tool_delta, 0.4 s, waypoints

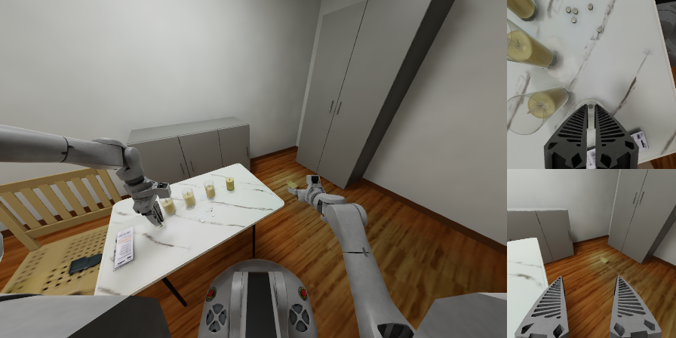R 265 529 605, 2 51 86, 100 -2 -1, 119. L -434 566 417, 0 100 0, 26 -1 -97, 16. Base. Camera 601, 0 55 84, 100 0 0

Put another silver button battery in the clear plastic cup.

R500500500500500500499 L512502456500500500499 B500500500
